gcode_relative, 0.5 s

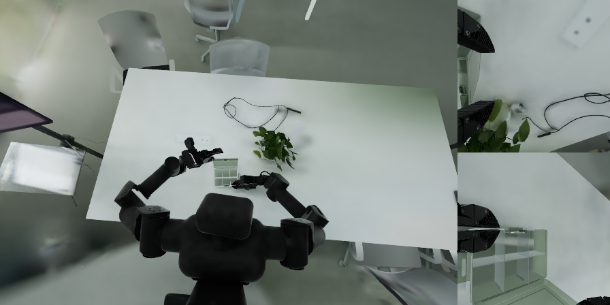R 267 -34 43, -8 70 -71, 99 12 0, 2. L 435 84 149, 37 -58 -72, 37 -62 69, 78. Camera 67 -8 1360, 31 2 -95, 7 -100 0

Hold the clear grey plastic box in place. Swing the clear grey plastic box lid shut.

T1 G91 G1 X-0.2 Y-0.7 Z-0.1 A0.0 B0.0 C0.0 S0.0
T2 G91 G1 X-76.4 Y-14.0 Z0.2 A5.3 B3.4 C0.3 S28.4
